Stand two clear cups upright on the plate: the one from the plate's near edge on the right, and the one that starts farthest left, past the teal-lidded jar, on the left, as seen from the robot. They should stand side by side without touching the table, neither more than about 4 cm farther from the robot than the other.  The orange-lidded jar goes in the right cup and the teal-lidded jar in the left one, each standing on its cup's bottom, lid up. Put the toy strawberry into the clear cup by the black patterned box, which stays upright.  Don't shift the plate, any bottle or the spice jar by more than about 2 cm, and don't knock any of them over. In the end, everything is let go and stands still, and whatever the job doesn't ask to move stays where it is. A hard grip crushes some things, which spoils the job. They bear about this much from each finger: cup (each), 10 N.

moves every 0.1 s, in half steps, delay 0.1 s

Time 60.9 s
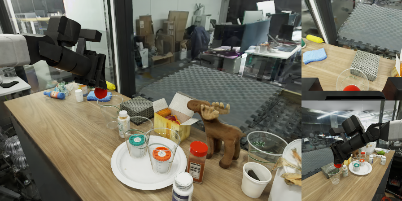C526 R459564400537550578590500457037

R502504500
hold
hold
R498496500
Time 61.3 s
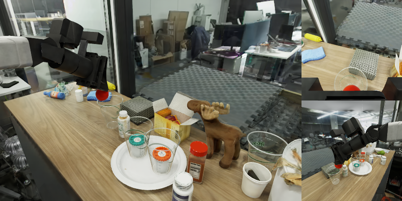C526 R460565400537551578590500457037

R500496500
R498496500
R498496502
R498496500
R498496500
R498496502
R506480524510500496500
R515466546518500492500
R521476568522500490500
R521492574520498492500
R513544552506498498500
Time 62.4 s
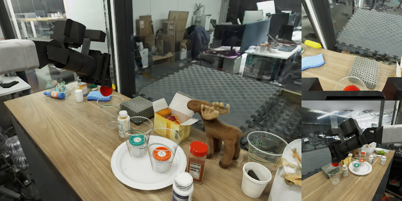C526 R464564409539543582590500457037

R505590530494498504500
R500590518492500504500
R500576516494500502500
R500532518500500500500
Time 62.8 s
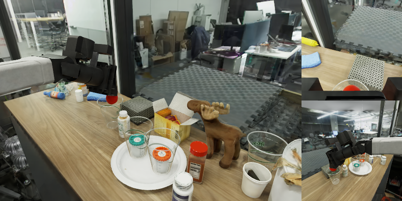C526 R465576411538546580590500457037

R500500520506498498500
R500492522506498498500
R500490520506498498500
R496510510500500500500
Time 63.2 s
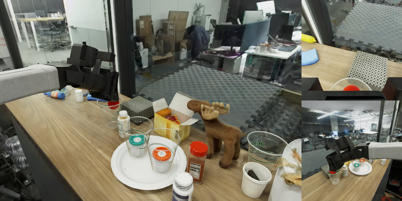C526 R466580413538546580590500457037

R492536500494500504500
R492534498494500504500
R490532500494498504500
R492524500
